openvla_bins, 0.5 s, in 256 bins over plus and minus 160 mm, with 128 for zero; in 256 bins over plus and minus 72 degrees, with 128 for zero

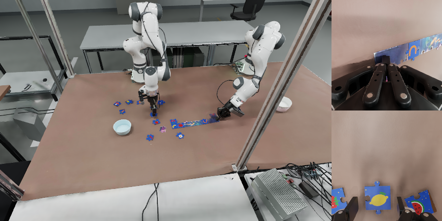R -93 10 1399, 0 74 68, -24 -66 72, 62. L 376 59 1363, -56 66 50, -81 -34 -47, 0. Camera 987, 0 -73 -68

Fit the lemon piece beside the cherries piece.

128 128 129 128 128 128 181 128 128 128 128 128 128 0
